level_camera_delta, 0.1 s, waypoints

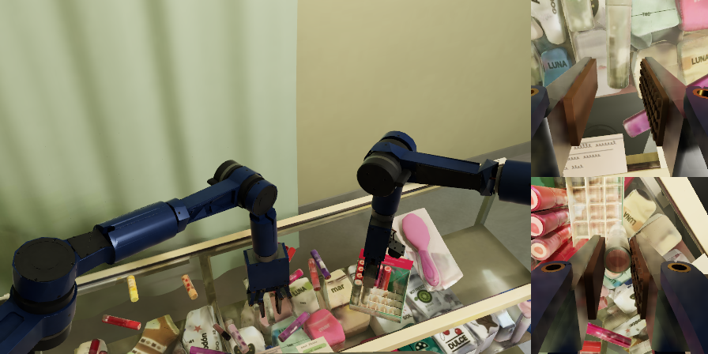R 203 818 633, -1 100 -2, -33 -2 -94, 16. L -5 897 614, 3 100 1, 98 -4 20, 27. Camera 936, -1 65 76, 100 2 0

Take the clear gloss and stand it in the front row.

R499505500500500500494 L500504499500501500501
